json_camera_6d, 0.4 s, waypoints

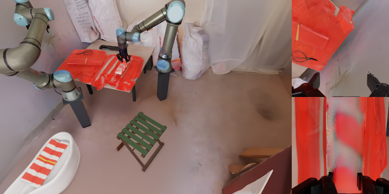R -202 -321 1488, 1 70 72, 96 19 -20, 40. L -842 -522 1264, -19 33 93, -90 31 -29, 88. Camera 1372, -1 -70 -72
{"right": {"position": [-0.202, -0.321, 1.488], "rotation": [0.272, -0.692, 0.669, 0.962, 0.185, -0.199], "gripper": 0.040}, "left": {"position": [-0.842, -0.522, 1.264], "rotation": [0.384, 0.893, -0.236, -0.904, 0.312, -0.294], "gripper": 0.088}}

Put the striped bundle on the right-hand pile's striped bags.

{"right": {"position": [-0.202, -0.304, 1.505], "rotation": [0.266, -0.694, 0.670, 0.964, 0.181, -0.195], "gripper": 0.001}, "left": {"position": [-0.842, -0.522, 1.264], "rotation": [0.384, 0.893, -0.236, -0.904, 0.312, -0.294], "gripper": 0.088}}
